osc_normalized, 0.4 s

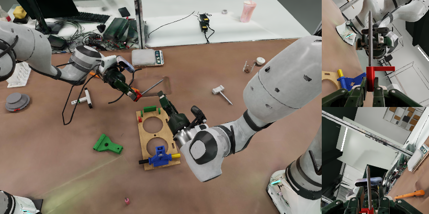R 330 -56 246, 94 33 9, 23 -40 -89, 29. L 364 55 212, -82 -57 -2, -31 41 86, 15. Camera -202 3 857, 62 -6 -79, -10 -99 0

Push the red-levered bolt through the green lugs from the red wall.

[-0.085, -0.022, -0.011, 0.146, 0.159, -0.077, -0.28, 0.073, 0.206, -0.171, 0.167, -0.152, -0.012, 1.00]
